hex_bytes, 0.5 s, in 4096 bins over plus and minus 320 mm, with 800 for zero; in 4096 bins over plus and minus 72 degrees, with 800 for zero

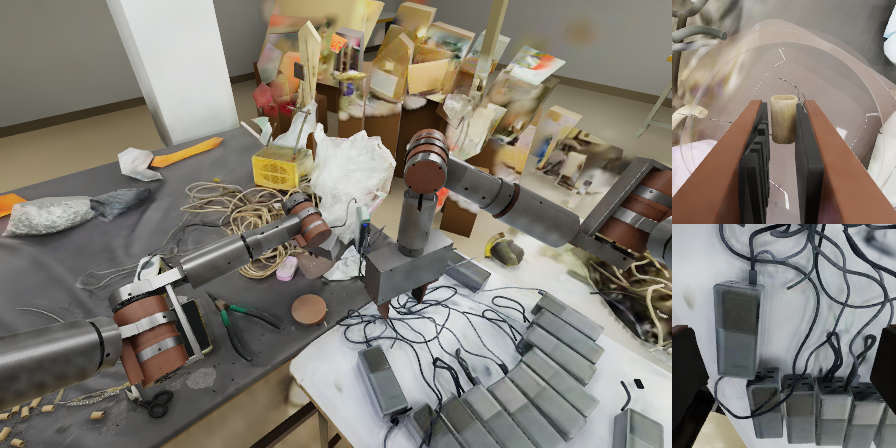R 118 513 371, 0 100 0, 89 0 45, 72. L -66 634 630, 6 90 44, 90 14 -41, 10. Base. Camera 691, -1 65 76, 100 1 0

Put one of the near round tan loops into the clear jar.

8008008008008008000007FD80886F7FB7FF7FAA5C800800800
